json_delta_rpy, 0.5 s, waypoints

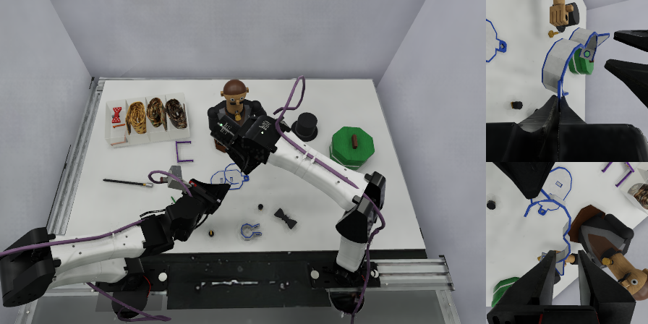R 272 -3 223, 55 -6 -83, 65 65 38, 27. L 212 40 167, 88 -43 -22, 4 -39 92, 2. Camera -170 17 962, 50 -3 -87, -2 -100 3

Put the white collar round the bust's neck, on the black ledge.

{"right": {"position": {"x": 4.4, "y": -0.9, "z": 4.6}, "rotation": {"roll": 0.0, "pitch": -1.5, "yaw": -1.0}, "grip": 0.29}, "left": {"grip": 0.00}}
